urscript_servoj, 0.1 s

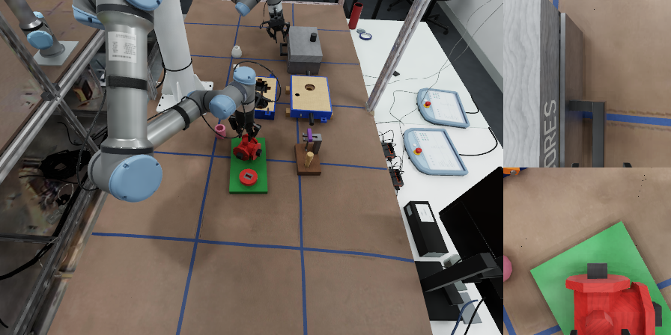R joints 38 -91 122 -84 117 -6, 354 -381 128, 1 0 -100, 92 -39 1, 42. L joints -47 -96 -107 -111 -110 31, 503 420 116, 24 0 -97, -97 -2 -24, 42. Camera 421 -1147 986, -3 58 -82, 100 6 1
servoj([0.6706, -1.5897, 2.1331, -1.4611, 2.0344, -0.0981]) # right
rq_move(132) # right
servoj([-0.8214, -1.6836, -1.8673, -1.9339, -1.9260, 0.5406]) # left
rq_move(133) # left

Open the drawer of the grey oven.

servoj([0.6739, -1.5885, 2.1360, -1.4658, 2.0370, -0.1014]) # right
rq_move(134) # left
